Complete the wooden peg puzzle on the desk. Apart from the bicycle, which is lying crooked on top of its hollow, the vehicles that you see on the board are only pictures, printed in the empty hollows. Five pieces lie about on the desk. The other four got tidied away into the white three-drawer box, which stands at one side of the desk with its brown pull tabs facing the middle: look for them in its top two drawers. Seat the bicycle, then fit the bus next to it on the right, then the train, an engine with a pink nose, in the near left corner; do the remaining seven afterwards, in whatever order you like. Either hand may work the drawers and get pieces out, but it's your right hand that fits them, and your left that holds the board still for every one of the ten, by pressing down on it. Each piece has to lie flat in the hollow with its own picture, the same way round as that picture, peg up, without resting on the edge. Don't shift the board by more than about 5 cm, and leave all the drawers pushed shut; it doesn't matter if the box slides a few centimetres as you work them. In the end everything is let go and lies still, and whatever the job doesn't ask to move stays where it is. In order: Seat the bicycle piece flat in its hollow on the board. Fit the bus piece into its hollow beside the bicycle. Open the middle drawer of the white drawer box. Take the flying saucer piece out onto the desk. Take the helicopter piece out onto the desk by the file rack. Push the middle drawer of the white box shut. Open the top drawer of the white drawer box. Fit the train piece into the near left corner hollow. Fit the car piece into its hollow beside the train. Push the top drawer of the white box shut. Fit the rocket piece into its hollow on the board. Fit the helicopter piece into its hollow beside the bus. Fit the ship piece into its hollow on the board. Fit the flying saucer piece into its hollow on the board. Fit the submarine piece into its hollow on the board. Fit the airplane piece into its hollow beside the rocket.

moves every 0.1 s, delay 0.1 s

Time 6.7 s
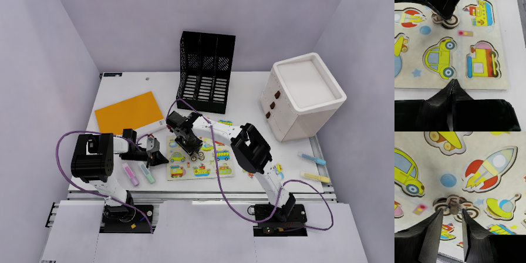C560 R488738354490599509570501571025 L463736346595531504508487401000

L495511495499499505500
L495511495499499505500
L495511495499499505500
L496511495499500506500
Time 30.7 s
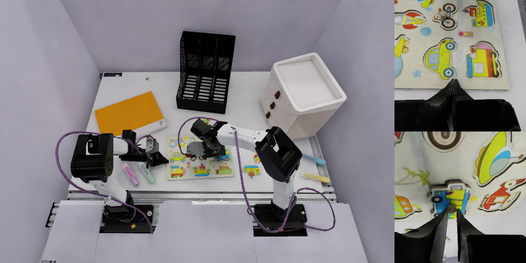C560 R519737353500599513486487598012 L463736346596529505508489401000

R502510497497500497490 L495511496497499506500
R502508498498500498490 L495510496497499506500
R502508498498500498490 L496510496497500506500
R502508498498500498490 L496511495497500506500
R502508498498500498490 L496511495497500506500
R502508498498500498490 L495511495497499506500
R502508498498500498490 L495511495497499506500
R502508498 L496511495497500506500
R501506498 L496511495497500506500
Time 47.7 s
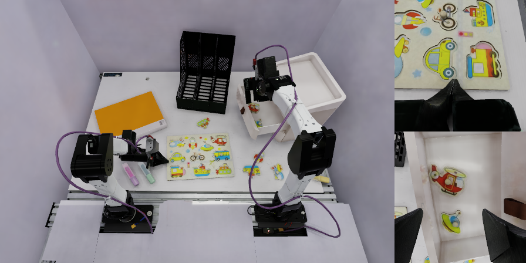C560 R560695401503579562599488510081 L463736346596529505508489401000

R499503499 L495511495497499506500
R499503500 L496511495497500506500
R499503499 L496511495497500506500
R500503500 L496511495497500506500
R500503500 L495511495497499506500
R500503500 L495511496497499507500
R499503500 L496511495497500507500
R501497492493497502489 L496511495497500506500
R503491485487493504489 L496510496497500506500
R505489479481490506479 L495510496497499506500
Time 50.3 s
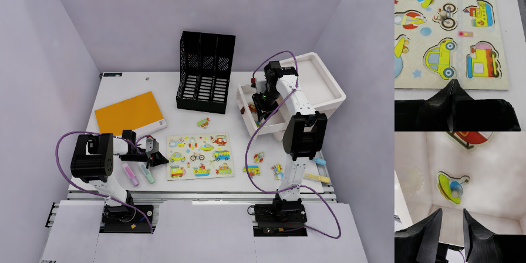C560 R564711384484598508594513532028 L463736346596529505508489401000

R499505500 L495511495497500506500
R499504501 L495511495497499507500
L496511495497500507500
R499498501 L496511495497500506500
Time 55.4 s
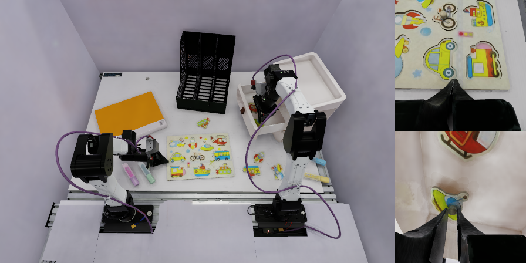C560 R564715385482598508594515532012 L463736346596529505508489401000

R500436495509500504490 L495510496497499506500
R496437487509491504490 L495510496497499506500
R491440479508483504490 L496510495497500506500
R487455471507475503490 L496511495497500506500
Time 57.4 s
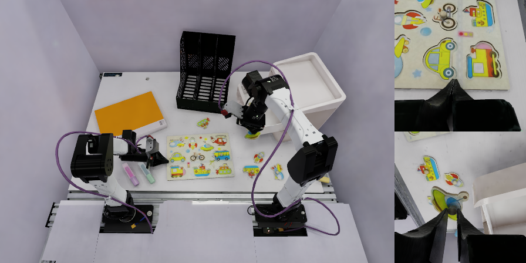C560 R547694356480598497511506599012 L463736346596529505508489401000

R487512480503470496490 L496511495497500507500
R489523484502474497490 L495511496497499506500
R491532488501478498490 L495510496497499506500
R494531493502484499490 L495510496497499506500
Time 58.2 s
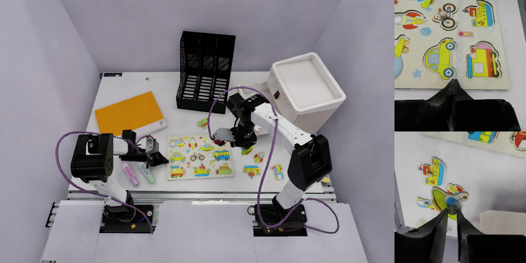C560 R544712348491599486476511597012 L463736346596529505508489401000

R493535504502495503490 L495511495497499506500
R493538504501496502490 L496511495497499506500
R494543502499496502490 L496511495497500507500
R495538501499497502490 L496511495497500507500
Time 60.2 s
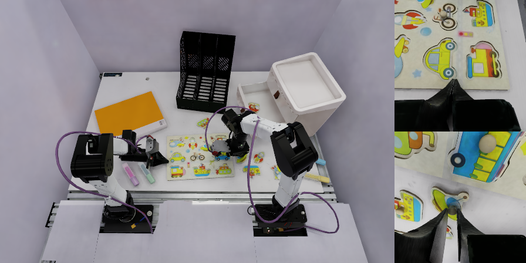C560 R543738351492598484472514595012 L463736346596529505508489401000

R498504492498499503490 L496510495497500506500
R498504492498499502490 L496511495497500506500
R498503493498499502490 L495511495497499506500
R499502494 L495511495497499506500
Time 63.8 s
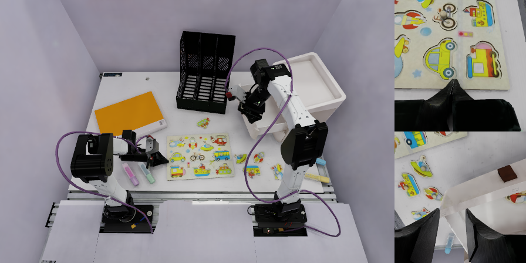C560 R548698375466594501522507597035 L463736346596529505508489401000

R506490532497529508500 L495511495497499507500
R507489531497529507500 L495511496497499507500
R508488531498530507500 L495511495497500506500
R508486532499530506500 L496510496497500506500
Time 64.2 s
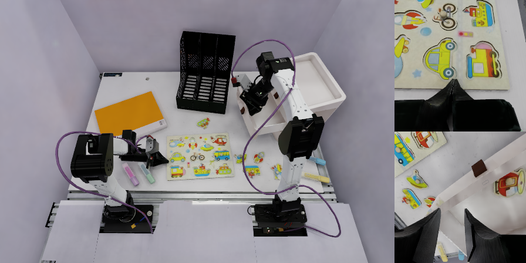C560 R551697386462592507547513587032 L463736346596529505508489401000

R509488532500530506500 L496510495497500506500
R510488532501531505500 L496510495497499506500
R511489532503531505500 L495510496497499506500
R512488536505532504500 L495510496497499506500
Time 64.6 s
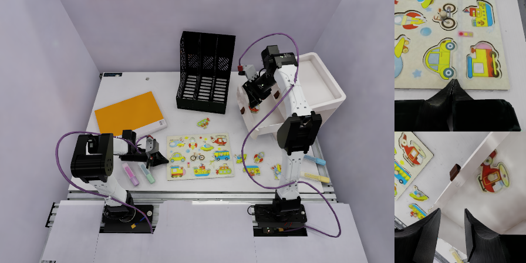C560 R553696394461591515567517572032 L463736346596529505508489401000

R514489540508533503500 L496511496497500506500
R515490544509533502500 L496511495497500506500
R514506539509528501495 L496511495497500506500
R513518533509523500495 L495511496497499507500
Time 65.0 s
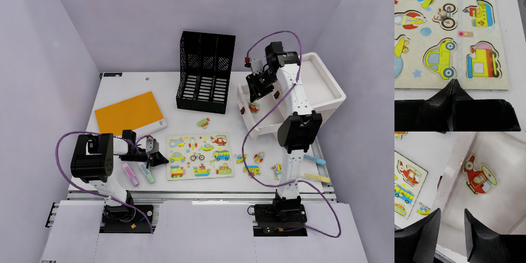C560 R554696401463590525582518555032 L463736346596529505508489401000

R512525526508517499500 L495511496497499507500
R511516521509513499500 L495511496497499506500
R509497523514510499500 L496510496497500506500
R509488521516507499500 L496510496497500506500
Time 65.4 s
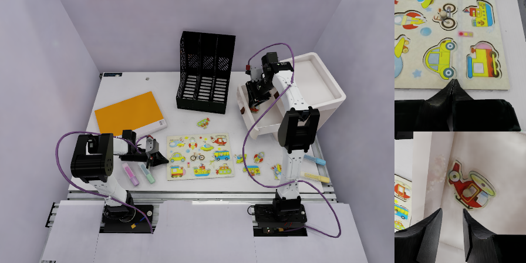C560 R556711404468591525589520541027 L463736346596529505508489401000

R509484518514506499500 L496510495497500506500
R508483516513506499500 L495510496497499506500
R509483516512506499500 L495510496497499506500
R509486513511505499500 L496511495497500506500
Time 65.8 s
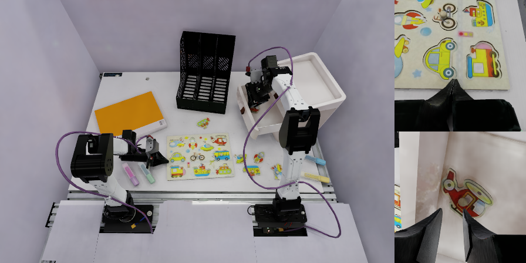C560 R556715406468590530590518540027 L463736346596529505508489401000

R509485513510505498500 L496511495497500506500
R509486513510505498500 L496511495497500506500
R509489513510505498500 L495511496497499507500
R509489512509505498500 L495511496497499507500
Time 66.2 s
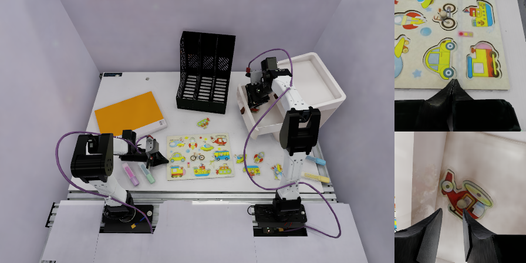C560 R556716406469589532590518540027 L463736346596529505508489401000

R509489512508505498500 L495511495497499506500
R509489512507505498500 L496510496497500506500
R509489511507505498500 L496510495497500506500
R509489511507505498500 L496510495497500506500
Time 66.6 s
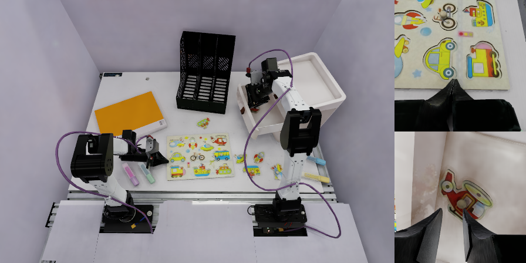C560 R556716406469589533590517539027 L463736346596529505508489401000

R508489510506504498500 L495510496497499506500
R506488507505503499500 L495511496497499506500
R502488505504501500500 L496511495497499506500
R500489502 L496511495497500506500
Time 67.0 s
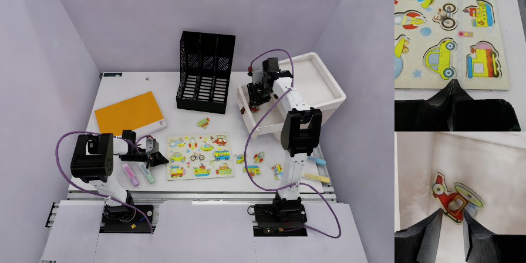C560 R558716408472588538592514537027 L463736346596529505508489401000

R498491501 L496511495497500506500
R498495500 L495511496497500507500
R498498500 L495511495497499507500
L495511496497499506500
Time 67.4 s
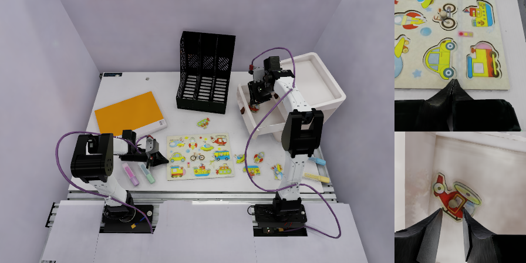C560 R558714409472587540592513537027 L463736346596529505508489401000

L496510496497499506500
L496510495497500506500
L496510495497500506500
L495510496497499506500
L495510496497499506500
L496511495497500506500
R499502498 L496511495497500506500
R499502498 L496511495497500507500
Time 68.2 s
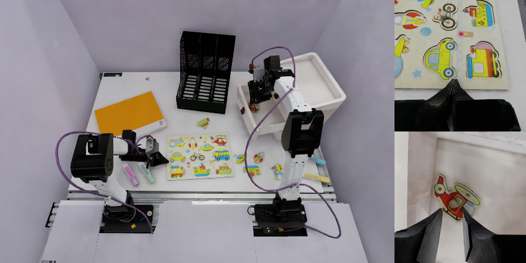C560 R558713409472587540592513537027 L463736346596529505508489401000

R500502499 L495511495497499507500
R500502499 L495511496497499506500
L495510496497499506500
L496510495497500506500
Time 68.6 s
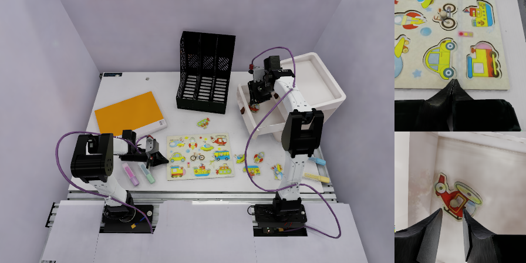C560 R558713409471587540592513537027 L463736346596529505508489401000

L496510495497500506500
R500505501 L496510495497500506500
R500508503 L495510496497499506500
R500512503 L495511495497499506500
R500516503 L496511495497500506500
R500518503 L496511495497500506500
R500520501 L496511495497500507500
R500520500 L495511495497499507500
R500519499 L495511496497499506500
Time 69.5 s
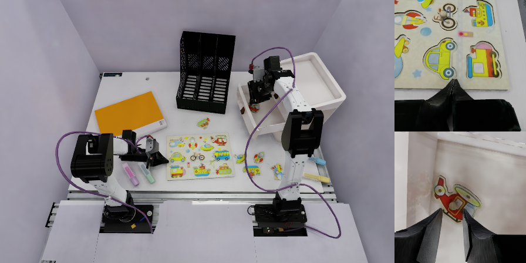C560 R558713410471587541592513537027 L463736346596529505508489401000

R500516500 L495510496497499506500
R500516499 L496510496497500506500
R500516499 L496510495497500506500
R500516498 L496510495497500506500
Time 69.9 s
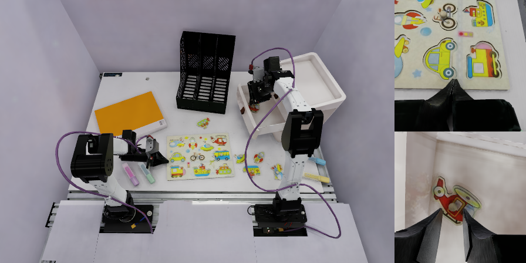C560 R558714410471586541592513537027 L463736346596529505508489401000

R500514499 L495510496497499506500
R500510500 L495511496497499506500
R500507501 L495511495497500506500
R500505500499500500494 L496511495497500506500
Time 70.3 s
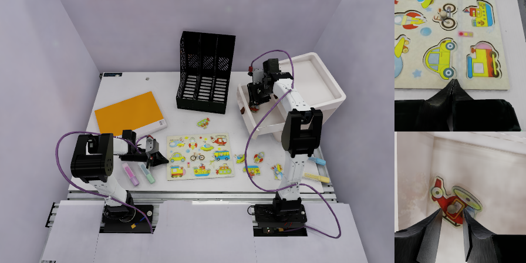C560 R558717409471587540592513537027 L463736346596529505508489401000

R500503499499500500494 L496511495497500507500
R500502499 L496511495497499507500
L495511495497499507500
L495510496497499506500
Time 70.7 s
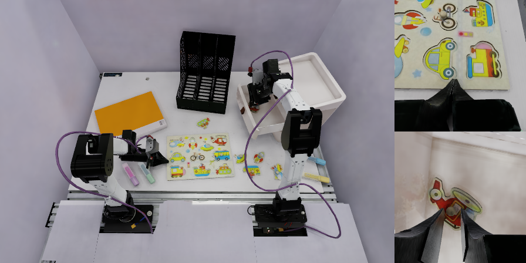C560 R558718410471587540592513537022 L463736346596529505508489401000

L495510496497499506500
R500501499499500500478 L495510496497500506500
R500501499499500500478 L496510495497500506500
R500501499499500500487 L496510495497500506500
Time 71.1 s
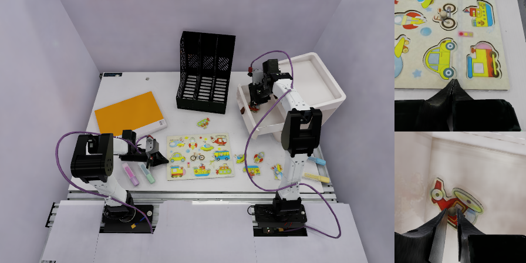C560 R558718410471587540592513537013 L463736346596529505508489401000

R500500499499500500489 L496510496497500506500
R500500499499500500489 L495511495497500506500
R500500499499500500489 L495510496497499506500
R502495499 L496511495497500506500
R504490500 L496511495497500507500
R506484500 L496511495497500507500
R507479500 L495511496497499506500
R507464500 L495510496497499506500
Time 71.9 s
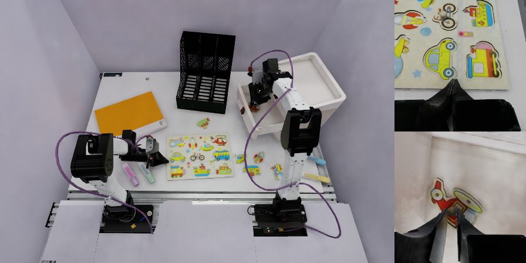C560 R558718409471588538592514537012 L463736346596529505508489401000

R506449502 L495510496497499506500
R505438502504500500490 L496510495497500506500
R504436499 L496510495497500506500
R493448487500493500490 L496510495497500506500
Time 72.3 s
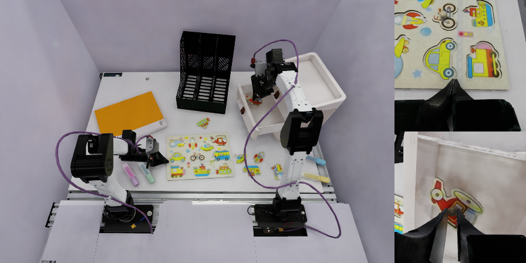C560 R559704412471587541592514536012 L463736346596529505508489401000

R482460479498487499490 L495511495497499506500
R469479471496480499490 L495511495497499506500
R460491469496475499490 L496511495497500506500
R465495476497479500490 L496511495497500507500
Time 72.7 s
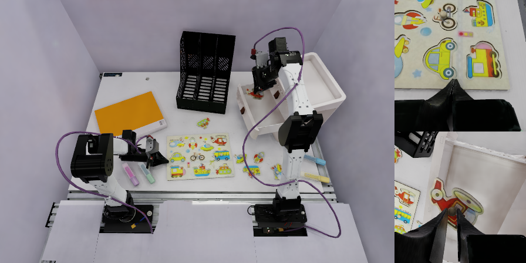C560 R556694409468587538589514544012 L463736346596529505508489401000

R464494478500478500490 L496511495497500507500
R466493481502477501490 L495511496497499506500
R460491479504473501490 L495510496497499506500
R455491476504471501490 L495510496497499506500
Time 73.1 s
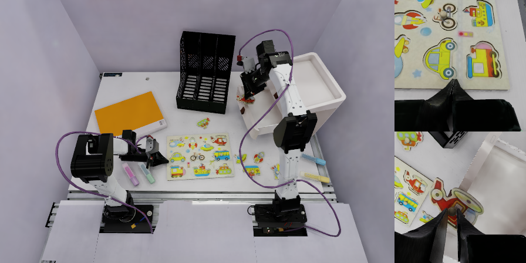C560 R545695402461588527578516561012 L463736346596529505508489401000

R452497476503469501490 L496510495497500506500
R454502477503469501490 L496510495497500506500
R464515483503473501490 L496510495497500506500
R471525488503477501490 L495511495497499506500
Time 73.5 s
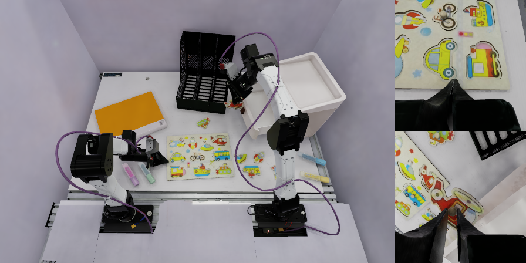C560 R533696396455588517561516578012 L463736346596529505508489401000

R477532491503480501490 L495511496497499506500
R479531497505482502490 L495511495497500506500
R477528503508483503490 L496511495497500507500
R476529504508484504490 L496511495497500507500
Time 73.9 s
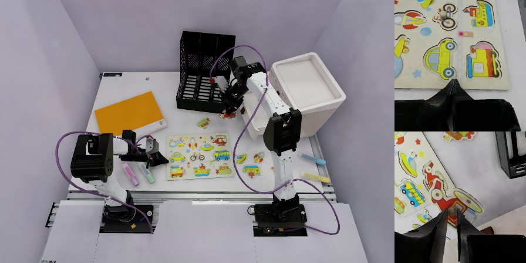C560 R527708391455589504545520587012 L463736346596529505508489401000

R481520505507487504490 L496511495497500507500
R482525506506488503490 L495510496497499506500
R483529508506488503490 L495510496497499506500
R484533506505488503490 L495510496497499506500
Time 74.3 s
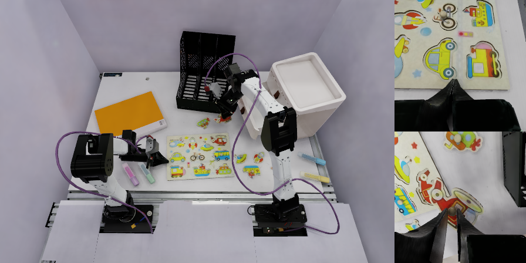C560 R522718392453588501534517592012 L463736346596529505508489401000

R486534504504490503490 L496510495497499506500
R489529503504492503490 L496510496497499506500
R491520503505494503490 L495510496497500506500
R491512504505495503490 L495510496497500506500
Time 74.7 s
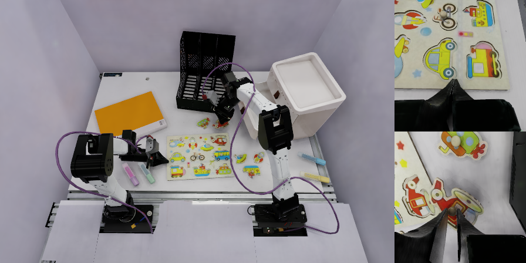C560 R521730392453588498528517594012 L463736346596529505508489401000

R491507504505496503490 L495510496497500506500
R492506503504497503490 L496511496497500506500
R492507500503497502490 L496511496497499507500
R493506499502497502490 L496511496497499507500
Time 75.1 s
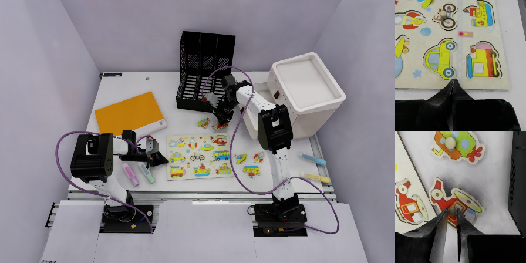C560 R521734393453588499527515595012 L463736346596529505508489401000

R493506499502497502490 L495511496497499506500
R493505499502497502490 L495510496497499506500
R494505499502497502490 L495510496497499506500
R494505499502497502490 L496510495497500506500
